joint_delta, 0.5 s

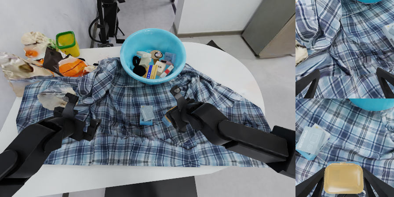R joints -22 36 69 -116 -33 -33 54, 442 -84 77, 47 33 -82, 58 -82 1, 63. L joints -19 -45 -18 126 33 15 -46, 400 245 115, 63 -23 -74, -36 -93 0, 100. Torso joints 57. Base. Camera 219 24 569, 50 0 -87, 0 -100 0

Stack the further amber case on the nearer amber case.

R502498500507500500497523 L500500500500500500500499 B500500500
